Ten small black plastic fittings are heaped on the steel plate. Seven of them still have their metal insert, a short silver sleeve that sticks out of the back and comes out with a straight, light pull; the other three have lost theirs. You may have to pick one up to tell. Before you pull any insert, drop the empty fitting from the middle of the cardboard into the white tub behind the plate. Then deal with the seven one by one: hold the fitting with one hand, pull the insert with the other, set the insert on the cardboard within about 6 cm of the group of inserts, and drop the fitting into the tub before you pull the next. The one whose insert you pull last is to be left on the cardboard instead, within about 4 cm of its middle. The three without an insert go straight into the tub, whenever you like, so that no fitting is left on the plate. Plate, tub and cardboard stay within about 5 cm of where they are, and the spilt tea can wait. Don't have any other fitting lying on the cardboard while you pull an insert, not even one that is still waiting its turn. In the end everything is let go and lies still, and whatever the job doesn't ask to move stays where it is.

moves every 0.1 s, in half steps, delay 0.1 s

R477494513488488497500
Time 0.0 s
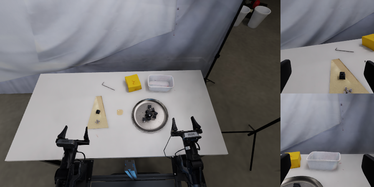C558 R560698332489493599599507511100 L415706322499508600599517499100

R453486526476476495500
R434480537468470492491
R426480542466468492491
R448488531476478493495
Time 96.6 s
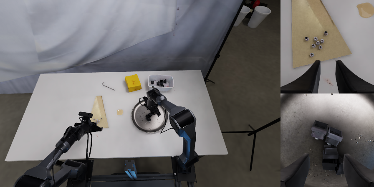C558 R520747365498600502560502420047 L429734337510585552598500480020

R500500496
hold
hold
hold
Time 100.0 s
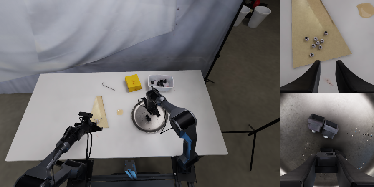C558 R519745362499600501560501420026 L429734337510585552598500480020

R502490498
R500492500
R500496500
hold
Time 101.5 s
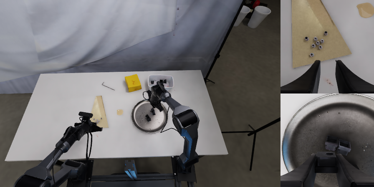C558 R524741375494599510550511414025 L429734337510585552598500480020

R532500574516518507490
R536498582518518505490
R538496584520518505490
R539496588522518507490
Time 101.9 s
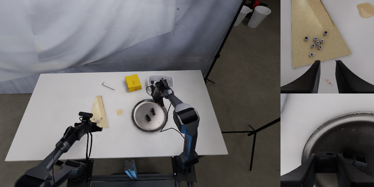C558 R529740385492598518541520411025 L429734337510585552598500480020

R543494592524518505490
R534498574518514505490
R534496576518514505490
R536496580520514503490
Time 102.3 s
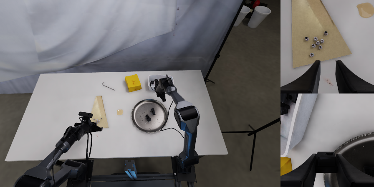C558 R534738397491595528531530410026 L429734337510585552598500480020

R538496582520514503490
R541494586522516503490
R543494590524514503490
R545494593524514503490
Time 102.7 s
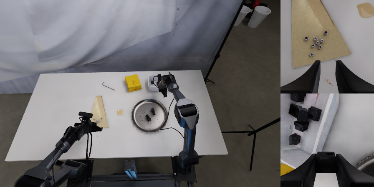C558 R538737409491592538523539411026 L429734337510585552598500480020

R539506594522512503490
R531516596518510503490
R522518573512506501490
R512528567508504500490
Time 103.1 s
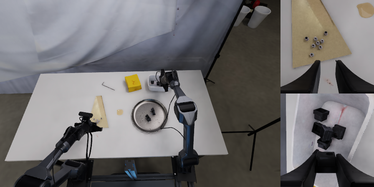C558 R543738423492588547517548414026 L429734337510585552598500480020

R504536568506502498490
R503530550
R507524524
R510512507500502498515
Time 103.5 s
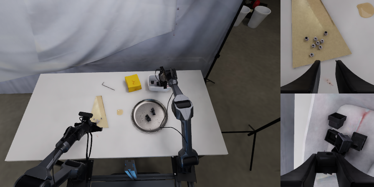C558 R542742432492586550516550415026 L429734337510585552598500480020

R510506505500500498515
R511490479498500498513
R513476453
R512464431496500498500
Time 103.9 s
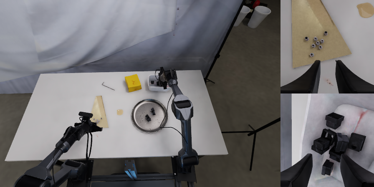C558 R543742430492587548516549414039 L429734337510585552598500480020

R508466454
R499482452494500500500
R489502439488498499500
R484514421480498499500
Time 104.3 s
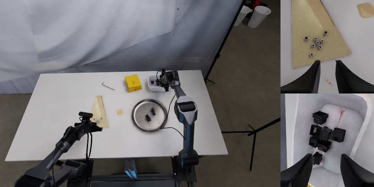C558 R544737421492589545515546412039 L429734337510585552598500480020

R485514435484498497500
R484514433482498497500
R484516427480498497500
R484518419478498497500
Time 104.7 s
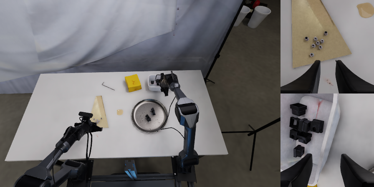C558 R542739410493593536516537409039 L429734337510585552598500480020

R483520413478498497500
R483520411476496497500
R486516431482498497500
R486514431482496497500
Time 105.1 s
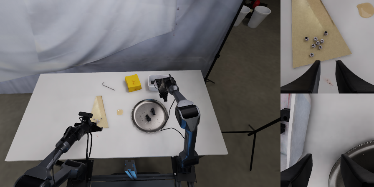C558 R539741397494597525518526405039 L429734337510585552598500480020

R486516427482498497500
R484516423480496495500
R484518423480496495500
R486516431482496495500
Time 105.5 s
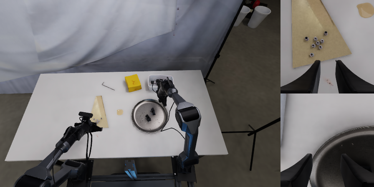C558 R537743386495598517520517404039 L429734337510585552598500480020

R489514437484496495500
R494510458488498497500
R496510462488498497500
R496510462490498497500
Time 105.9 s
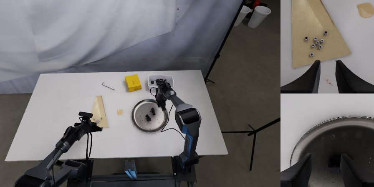C558 R535744378497600509523510403039 L429734337510585552598500480020

R494510466490498497500
R494510468492498498500
R496508470492498498500
R496508470492498498500
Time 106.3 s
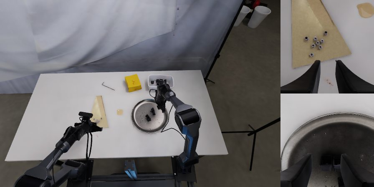C558 R534745374498600506524506403039 L429734337510585552598500480020

R497506476494500498500
R497508476494500498500
R497508476494500498500
R497508474492498498500
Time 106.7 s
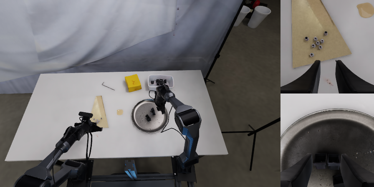C558 R533745371498600504524504403039 L429734337510585552598500480020

R499506478494498498500
R501506482
R501506486
R501506490
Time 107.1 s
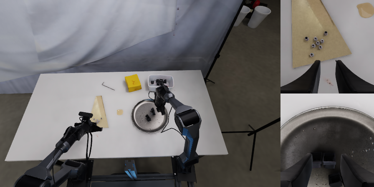C558 R533745369499600502525502403039 L429734337510585552598500480020

R500504492
R500504492
R500504492
R500502494
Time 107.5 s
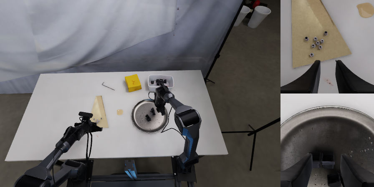C558 R533746369499600501525502403039 L429734337510585552598500480020

hold
hold
hold
R500524500 L518498503508508496500
R500548500 L534494506516514495500
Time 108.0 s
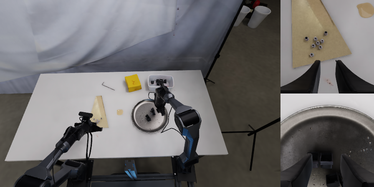C558 R533746368499600501525501403039 L429734337511585552598500480020

R500564504 L550492509522520493500
R498572508 L555492511522522493500
R495558510 L557490511523522491500
R497544510 L559488511524522491500
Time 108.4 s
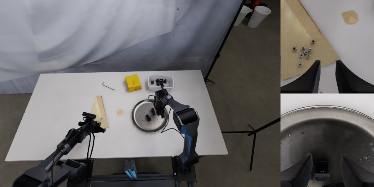C558 R534754367500600499525499403039 L437732338519579559595499470020

R497526510 L561490511523522491500
R498516508 L563492511523522491500
R490510505 L563496511521520491500
R482508501 L563498511519520491500
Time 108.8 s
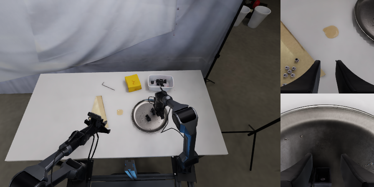C558 R533758367500600500525500403039 L447729340531569565591499458020

R474508501 L559498511517518491500
R472508501 L557498511517518491500
R472508501 L554498509515516491500
R472506502 L554498507513516491500
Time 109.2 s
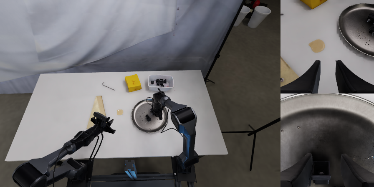C558 R530758366500600499525499403039 L457727342541560568586499449020

R480504507 L552500505513514491500
R487504509 L550500507513514491500
R493504512 L546498506512512493500
R493506512 L544498506510510493500
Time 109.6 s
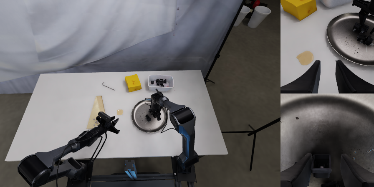C558 R528758365500600499525499403039 L465726343549553569582499442020

R493506512 L542498506510512493500
R493506512 L542494508510510493500
R495504510502500502460 L542492510510508493500
R498502508502500502460 L542492508510508493500
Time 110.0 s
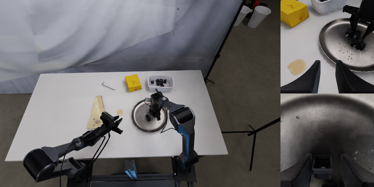C558 R527759365500600499525500403032 L471726344555548568578499438020

R500500504502500500475 L538492508510508493500
R500500502502500500477 L534492508510506493500
R498470502500500502477 L532494508510506493500
R498440500500498502477 L532494508510506493500
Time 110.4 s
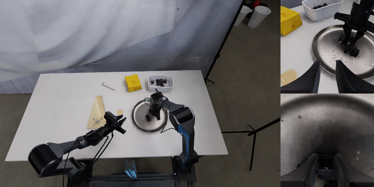C558 R527759366500600500525500403024 L477725345559543568576499435020

R498442498 L522496507506504494500
R483436485499490512490 L520496507506504494500
R465436476497482520490 L522496505506504494500
R467450476497484518490 L520498503506504496500
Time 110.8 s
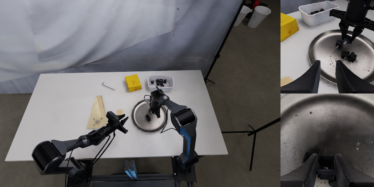C558 R525751367496600502527503404024 L480724346562539568574499433020

R459452474497480522490 L522496503506504496500
R453452471499476526490 L522496505506504496500
R442444467500470532490 L522496507506504494500
R438442465502466536490 L522496507506504494500
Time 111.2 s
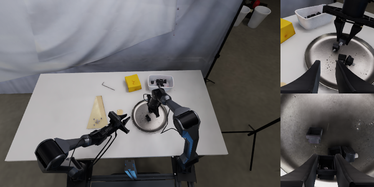C558 R518743365483599502536508407024 L483724346564537568573499431020

R438444463502466536490 L522496505506504494500
R442448463502466534490 L522496503506504494500
R460464468501476524490 L518498503504504496500
R466468470501480520490 L514498503504502496500
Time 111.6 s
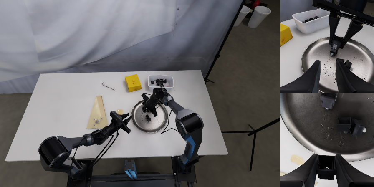C558 R508735362464593501549520415024 L486723347566533567572499430020

R470472470501482518490 L514500503
R469470472501482518490 L512500501504502496500
R471472474501482516490 L510500503
R481480477499488510490 L508500504
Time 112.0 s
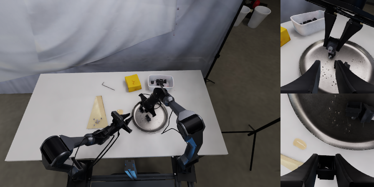C558 R503731360456590500553526420024 L488723347567532567571499430020

R485484479500488508490 L508500502
R485484481500490508490 L510500503504502498500
R485482479499490510490 L510500503
R487482481499490510490 L508500504
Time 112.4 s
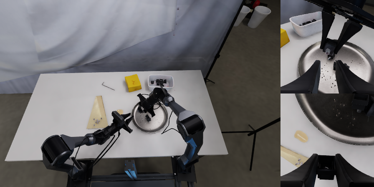C558 R501730359452588499556530422024 L488723347567531567571499429020

R487482481499490510490 L512500505504502496500
R487484479500490508490 L514498503504502496500
R489486481500492506490 L512498503504502496500
R493488482498494504490 L510498501
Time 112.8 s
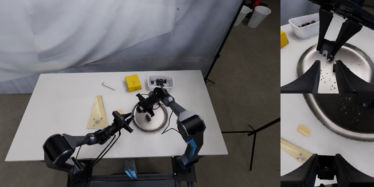C558 R499728358448586498557533425024 L490723347568529567570499429020

R497490484498496504490 L506500502
R499492484 L504502502
R499492486 L502502502
R501494486
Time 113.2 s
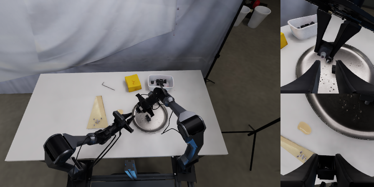C558 R498727357448585498557534425024 L490723347569529567570499429020

R501494490
R500498492
R500498496
hold
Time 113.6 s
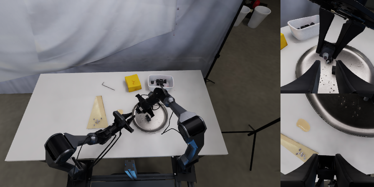C558 R498726356447585497558534426024 L491723348569528567570499429020

hold
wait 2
L505504510498506500500
L513508519496512500500
L519508523496514500500
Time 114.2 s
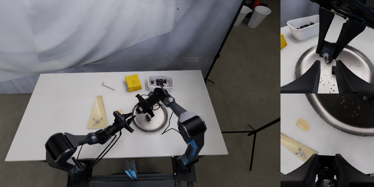C558 R498726356447585497558534426024 L491723348570528566569500427020

L519508521496510500500
L517510519496506500500
L515512519
L509508515
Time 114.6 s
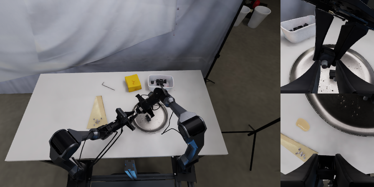C558 R498726356447585497558534426024 L495724351574528561564499423020

L502504508
L498504504
L496504504
L496504504498498500479
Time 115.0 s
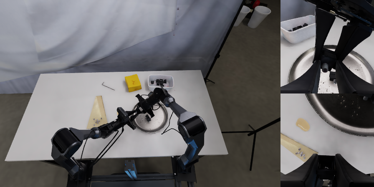C558 R498726356447585497558534426024 L496724352574528561564498423020

L496504504498498500479
L498502502498500500492
L500502500498500500494
L496502496498500500494
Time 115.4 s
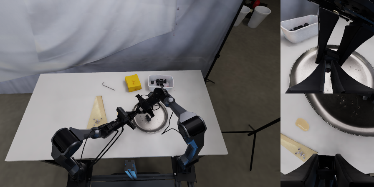C558 R498726356447585496558533426024 L495725353574528562565498424007

L490500491500500502494
L489498489
L485498485
L481496483
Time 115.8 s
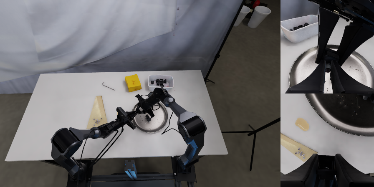C558 R498726355447585496558533426024 L495724352574528562565497424007

L481496483
L485496487
L488496491
L492496494
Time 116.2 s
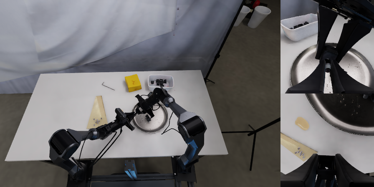C558 R498726355447585496559533426024 L493724351574529561565497424007

L492496496
L492496496
L494496496
L494496496
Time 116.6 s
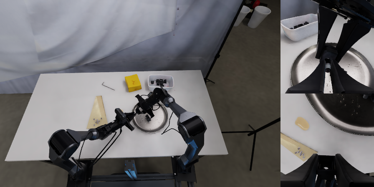C558 R498726355447585496558533426024 L493724350574529561565498424007

L496498498
hold
hold
hold
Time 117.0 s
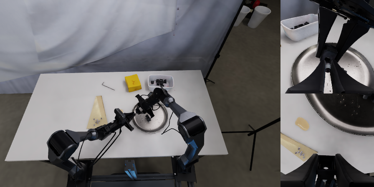C558 R498726355447585496558533426024 L492724350573529561565498424007

hold
L472502491496496506494
L443504481493492512494
L435506479491490514494
R515504525504506494490 L431518488487486517494
R531508552509514490490 L430526500483482521494
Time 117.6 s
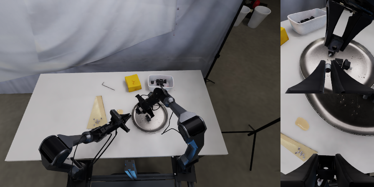C558 R498726356447585496558533426024 L484724348569535564568499427007

R533508556509516490490 L440526505483482519494
R537514566509520488490 L436530505481480521494
R538518572511520489490 L428534504479478523494
R531516558509516490490 L440528505481482519494
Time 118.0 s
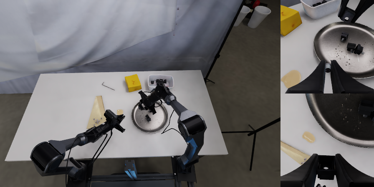C558 R503727364451587504554534423024 L474728348558548566575502433007

R533516560509516490490 L436530505479480519494
R535514562511516489490 L430530506475478521494
R527512550509514490490 L448520505481482515494
R529512554509514490490 L446518507479480515494
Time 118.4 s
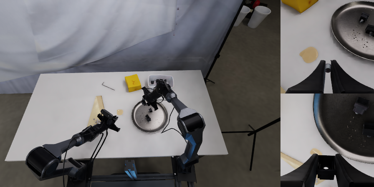C558 R508728373457589513549535421024 L462733348544563565582503442007

R533514562509516490490 L439518511477478515494
R538516572513518489490 L427522512471474516494
R544516578513520489490 L423526510467472516494
R546516581515520489490 L427526508465474516494
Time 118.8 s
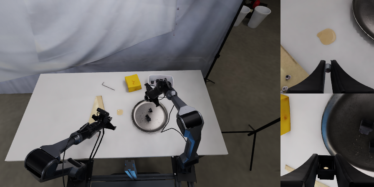C558 R514729382463590521544537418024 L451737349528575560588505453007

R548516583515520489490 L432528506463474514494
R548516585515518489490 L436530507461474512494
R548516585517518489490 L438532505461474510494
R537512566513514491490 L456524504472482508494
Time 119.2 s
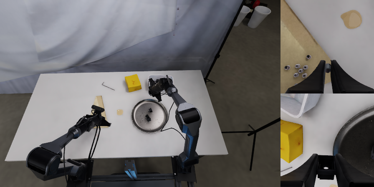C558 R521731395471590531538541417024 L439741349513587548594504466007

R537512566513514491490 L462522502472484504494
R538512570515514491490 L462522504472482504494
R538512570515514491490 L462522504472482504494
R542514574517516491490 L462522502472484502494
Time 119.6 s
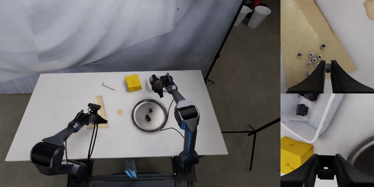C558 R527733405478589539534544417024 L432744350506593535597503476007

R542514578517516491490 L462522502472482502494
R542514580517514491490 L462522502472482502494
R536522584514512493490 L458526502468480500494
R527528586512510495490 L452528501464478498494
